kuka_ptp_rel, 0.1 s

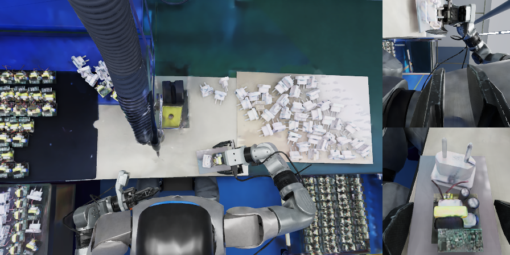R joints -8 -65 36 4 22 -24 63, 147 -143 27, -13 77 -63, 99 15 -2, 80. L joints 39 27 15 -28 -61 74 -62, 56 64 89, 30 -95 -1, 1 -1 100, 18. Camera 151 9 851, 13 -7 -99, -1 -100 7

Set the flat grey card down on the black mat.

R: PTP_REL {A1 0.53, A2 -1.22, A3 0.22, A4 -6.20, A5 0.06, A6 4.66, A7 -2.97}
R: GRIP(66.5)
L: GRIP(17.5)
